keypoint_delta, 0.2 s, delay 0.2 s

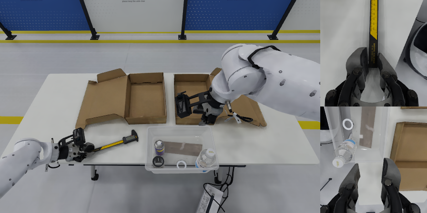R 133 503 306, -22 98 3, -5 -4 100, 41. L -329 742 281, 69 66 30, 39 0 -92, 16. Camera 766, -2 81 58, 100 2 0

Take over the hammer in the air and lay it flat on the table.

R500500500500500496500500505 L501502500493500515506500485
